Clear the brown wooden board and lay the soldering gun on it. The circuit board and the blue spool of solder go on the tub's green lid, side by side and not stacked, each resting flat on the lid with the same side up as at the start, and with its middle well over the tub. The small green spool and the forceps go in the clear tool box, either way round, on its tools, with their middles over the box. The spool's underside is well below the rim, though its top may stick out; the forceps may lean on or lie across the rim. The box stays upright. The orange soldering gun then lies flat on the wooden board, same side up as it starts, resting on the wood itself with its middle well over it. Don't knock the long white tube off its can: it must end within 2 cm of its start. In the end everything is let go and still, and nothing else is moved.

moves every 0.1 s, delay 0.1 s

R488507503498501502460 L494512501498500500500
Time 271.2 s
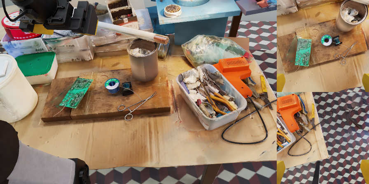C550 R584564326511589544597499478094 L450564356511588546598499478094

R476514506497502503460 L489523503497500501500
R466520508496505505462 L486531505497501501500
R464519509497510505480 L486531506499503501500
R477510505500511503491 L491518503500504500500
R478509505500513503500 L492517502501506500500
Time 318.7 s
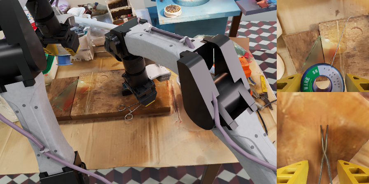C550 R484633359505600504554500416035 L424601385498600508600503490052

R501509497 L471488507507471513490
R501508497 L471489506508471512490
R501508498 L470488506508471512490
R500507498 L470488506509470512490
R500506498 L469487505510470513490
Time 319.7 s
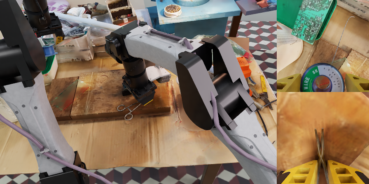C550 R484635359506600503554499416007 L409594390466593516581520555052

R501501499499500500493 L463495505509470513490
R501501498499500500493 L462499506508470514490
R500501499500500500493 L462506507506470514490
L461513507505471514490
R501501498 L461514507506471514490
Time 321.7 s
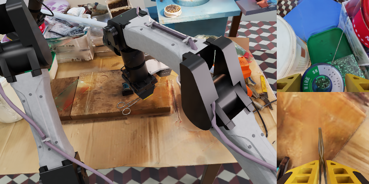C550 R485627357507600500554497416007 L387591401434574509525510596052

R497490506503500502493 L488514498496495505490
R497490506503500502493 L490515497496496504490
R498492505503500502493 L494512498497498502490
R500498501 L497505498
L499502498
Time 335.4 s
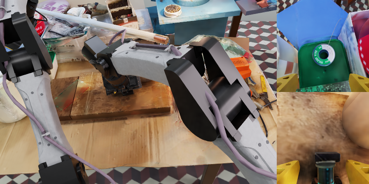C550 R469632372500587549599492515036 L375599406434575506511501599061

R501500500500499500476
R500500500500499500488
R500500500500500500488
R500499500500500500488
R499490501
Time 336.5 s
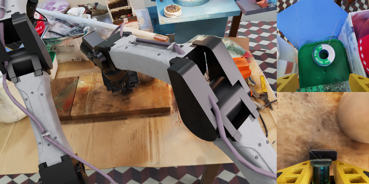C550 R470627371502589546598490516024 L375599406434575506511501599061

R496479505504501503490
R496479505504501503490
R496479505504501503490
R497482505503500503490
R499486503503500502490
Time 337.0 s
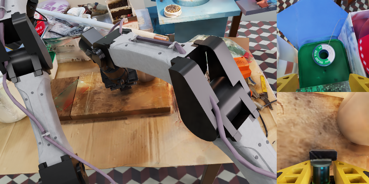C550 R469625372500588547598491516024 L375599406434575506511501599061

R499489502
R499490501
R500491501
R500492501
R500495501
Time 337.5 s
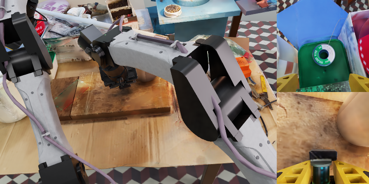C550 R469622372499588548598492516024 L375599406434575506511501599061

hold
R501504500
R501504500
R501504500
R502504499
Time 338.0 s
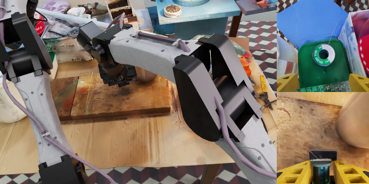C550 R468621372498587549598493516024 L375599406434575506511501599061

R502504499
R501504499
R501504499
R501504499
R515505497498501498490
R529505495497502498490
R540499492498502499490
R544488494
R543482494
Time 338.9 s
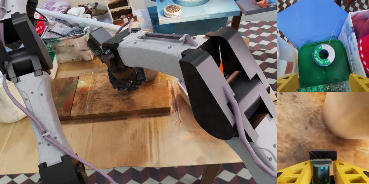C550 R480624370503588547599490513024 L375599406434575506511501599061

R540483493
R539489492
R539494493498498501490
R539495494498498500490
R539494494498497501490
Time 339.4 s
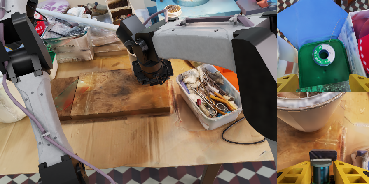C550 R498618368503587549599490512024 L375599406434575506511501599061

R539494494498497501490
R539494495498497502490
R538496495499497502490
R537499495498497502490
R537502494498496502490
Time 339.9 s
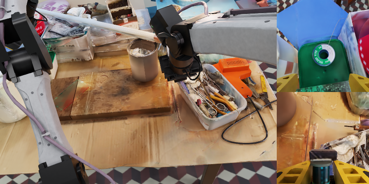C550 R516615367504587549599490511024 L375599406434575506511501599061

R536503495498496502490
R522504495498496502490
R517508496498496503490
R515512497498496503490
R518514496497497503490
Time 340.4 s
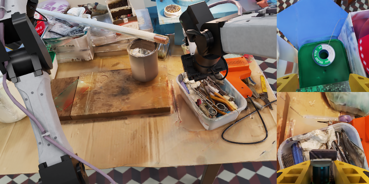C550 R529616366503587548599490512024 L375599406434575506511501599061

R511510497498497502490
R502510497499497503490
R497511498499497503490
R497513497498497503490
R497514497498498503490
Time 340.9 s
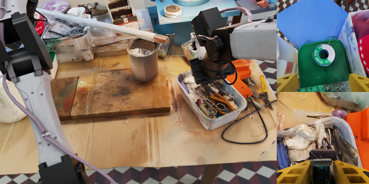C550 R532620366503587549599490513024 L375599406434575506511501599061

R498515498498498502490
R496515498498498502490
R495515499498498502490
R493517499498498503490
R494516498497498502490
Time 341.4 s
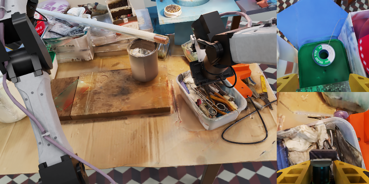C550 R532621367502586551599490513024 L375599406434575506511501599061

R495516497496498502490
R495516496495498502490
R495516496495498502490
R495516496495498502490
R495515496495498502490
R496513497496498501490
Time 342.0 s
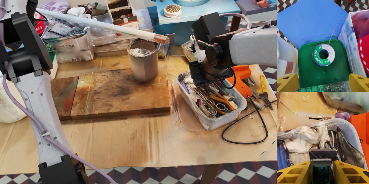C550 R531623367501587550599491514024 L375599406434575506511501599061

R497508498
R499505498
R500502499
hold
hold
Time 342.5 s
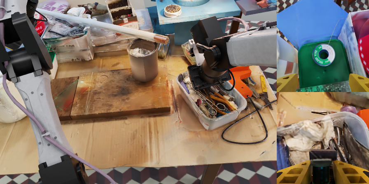C550 R531625366499588548598492515024 L375599406434575506511501599061

hold
R500500500500501500514
R500499500500501500511
R500493502501501500507
R499486504
R502480505
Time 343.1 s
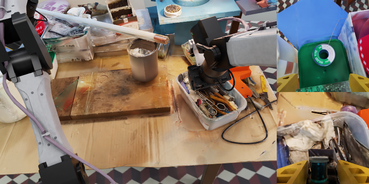C550 R531625365500589546598492516035 L375599406434575506511501599061

R504472509504502501500
R504463513505499502500
R505458513504495501500
R509456517504488501500
R511457519504482500500
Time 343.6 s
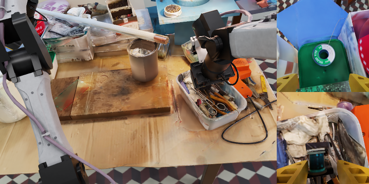C550 R533622365500591542598491518035 L375599406434575506511501599061

R513463519503477500540
R512470518503474500540
R510477517502472500530
R509485515501471499512
R509488515501470499505
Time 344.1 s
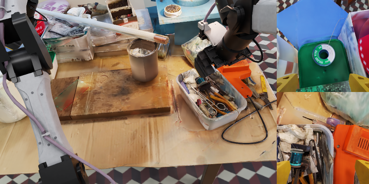C550 R541613370489592538589492545085 L375599406434575506511501599061

R510487515502470500500
R510486516503470501500
R510486516504470501500
R509487516505470502500
R510487516506470502500
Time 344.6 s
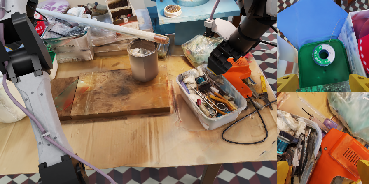C550 R547612374478593529569494572085 L375599406434575506511501599061

R511487516507471503500
R511487516507471503500
R511488515508471504500
R509488515509472504500
R505489512508478504500
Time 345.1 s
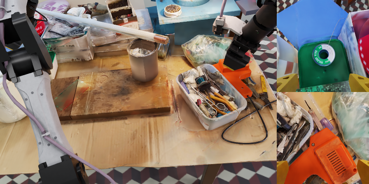C550 R552612378467592522545495589085 L375599406434575506511501599061

R504489511508481504500
R503489509507484504500
R505489510507485504500
R506490509507486504500
R505492510507483505500
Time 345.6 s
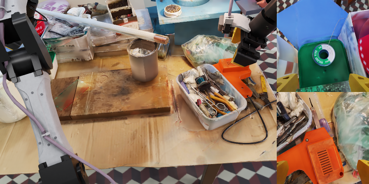C550 R555611380460590518525491596085 L375599406434575506511501599061

R504494509507479506500
R502495509507482505500
R500495508507488504500
R499492506506494503500
R498490504505497503500
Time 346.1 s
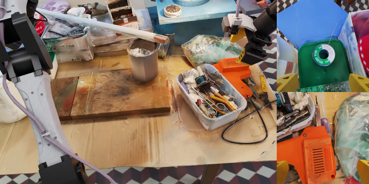C550 R557611382453588513506489599085 L375599406434575506511501599061

R499491503503499502500
R499492502503499502500
R500493502
R500496501
R501496501
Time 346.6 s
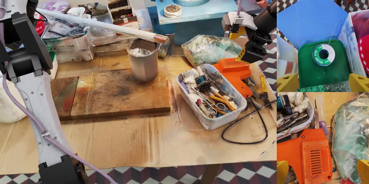C550 R557610383452586514504486599085 L375599406434575506511501599061

R500497501
R500498500
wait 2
R504508499499500500500
R507516499498500499500
R506525498494499500500
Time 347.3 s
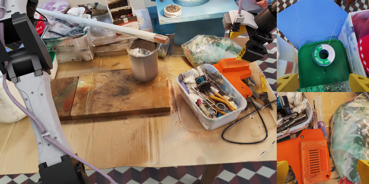C550 R557609383451586515505485599085 L375599406434575506511501599061

R502534496491497500500
R499540495490497500500
R497538494491497500500
R498528495494498499500
R499526496495498499500
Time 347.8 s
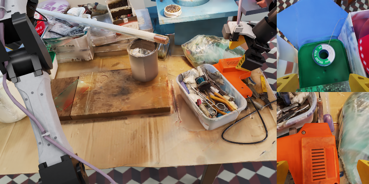C550 R558620382450586507503494600085 L375599406434575506511501599061

R499522496496499499500
R499520498498499498500
R499517497497499498500
R499512496497499498500
R499509497498499498500
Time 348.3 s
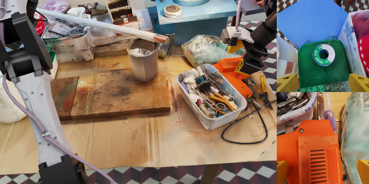C550 R558623383450586506503494600085 L375599406434575506511501599061

R499509497
R499509496497499498500
R499510496497499499500
R500508497498499499460
R500507498498499499460
R500506498498500499476
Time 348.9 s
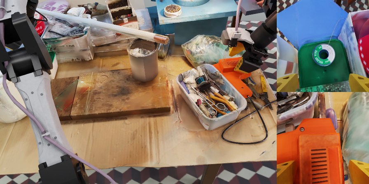C550 R558624382450587505503496600053 L375599406434575506511501599061

R501506499499500499487
R501505499499500500488
R501505499499500500488
R506501503500501499490
R512496507
R513486511504502499490
R514477515509503498490
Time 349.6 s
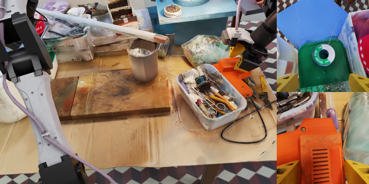C550 R558624382450587503502497600053 L375599406434575506511501599061

R514462514513504498490
R514448515516505498490
R510435514518505498490
R505423511518505499490
R503424509518504499490
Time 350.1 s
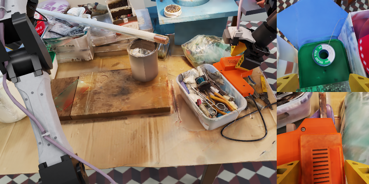C550 R561624384452588506502495600053 L375599406434575506511501599061

R501425510518504501490
R498427510517503503490
R496429510517503504490
R496430510517503504490
R495435509516503504490
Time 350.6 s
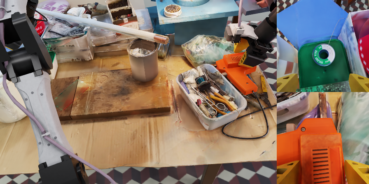C550 R562621384455589508503493600053 L375599406434575506511501599061

R495436509516503504490
R494441507515502504490
R494454505512501504490
R494473502507500503490
R496491501502499502490
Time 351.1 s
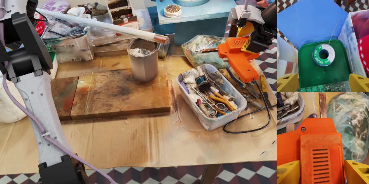C550 R561604386453586521506479598053 L375599406434575506511501599061

R499504500
R500508501
R500512500
R500513499
R501512500
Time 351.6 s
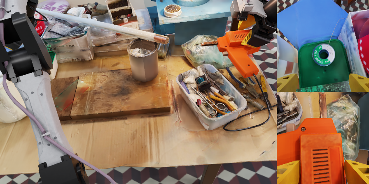C550 R561602386452585523506477597053 L375599406434575506511501599061

R501512500
R501511500
R501506501
R500501500
hold
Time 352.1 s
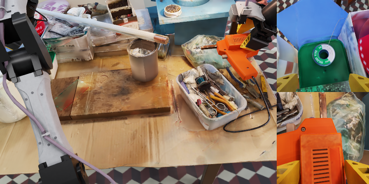C550 R561605387452585521506480598053 L375599406434575506511501599061

hold
R487498495498499498490
R473497491496499497490
R463495485494499495490
R453487482495499495490
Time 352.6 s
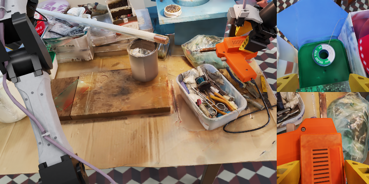C550 R559608386453587517505484599053 L375599406434575506511501599061

R451475481498500495490
R455470481500502495490
R457473478498503496490
R452479475495503499490
R447483474493502500490
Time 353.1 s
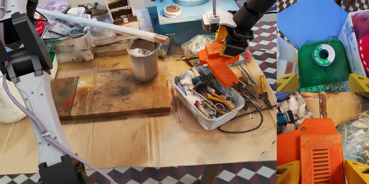C550 R540606380460591511500488599053 L375599406434575506511501599061

R452486475494503499490
R458486477495506498490
R462485478496508497490
R462485482498510497490
R461485483498511498490
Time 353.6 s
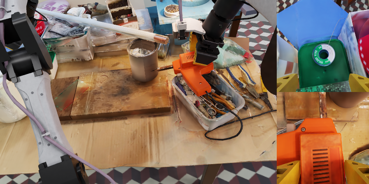C550 R520606373461592503500497600053 L375599406434575506511501599061

R460487482498512498490
R460488482498513498490
R461488484499514498490
R461487485500515498490
R461484488502516499490
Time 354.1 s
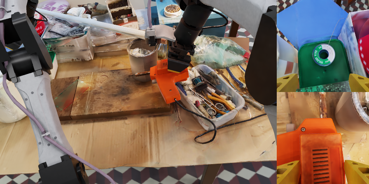C550 R504607368463593503508500600053 L375599406434575506511501599061

R461482491504516500490
R475481493503513500490
R475481495504514500490
R472482499506515500490
R464483504509517500490
